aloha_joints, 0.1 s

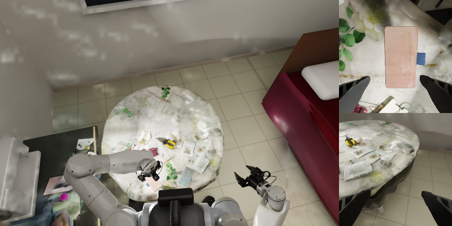R joints -128 -75 149 -122 8 29 72, 260 -399 124, 75 33 -57, 40 -92 0, 82. L joints 161 47 -140 -123 -8 20 -57, 296 124 64, 0 0 -100, -59 80 0, 82. Camera -82 21 1309, 54 -3 -84, -6 -100 -1
[2.811, 0.826, -2.437, -2.146, -0.136, 0.346, -1.002, 1.00, -2.234, -1.303, 2.598, -2.127, 0.134, 0.512, 1.258, 1.00]

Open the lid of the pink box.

[2.820, 0.826, -2.426, -2.147, -0.126, 0.353, -0.990, 1.00, -2.234, -1.303, 2.598, -2.127, 0.134, 0.512, 1.258, 1.00]
